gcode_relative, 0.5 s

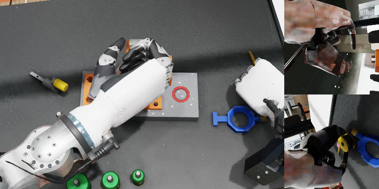R 379 -242 15, 31 -39 -87, 77 63 0, 49, tips 11 73 185, 0 137 184, -11 82 116, -28 85 117, -46 87 119. L 392 3 252, 97 -15 -19, 15 99 1, 35, tips 6 -77 185, -4 -129 181, -16 -83 118, -33 -83 117, -51 -87 118. Camera 94 36 769, 39 -5 -92, -14 -99 0

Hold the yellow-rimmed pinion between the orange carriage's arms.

T1 G91 G1 X0.3 Y-0.1 Z0.0 A-0.1 B-0.1 C-0.1 S0.0
T1 M100 (thumb) -0.1 3.6 -0.6
T1 M100 (index) -0.1 -6.0 -0.7
T2 G91 G1 X0.0 Y0.0 Z0.0 A0.0 B0.0 C0.0 S41.5
T2 M100 (index) 0.0 -0.9 0.2
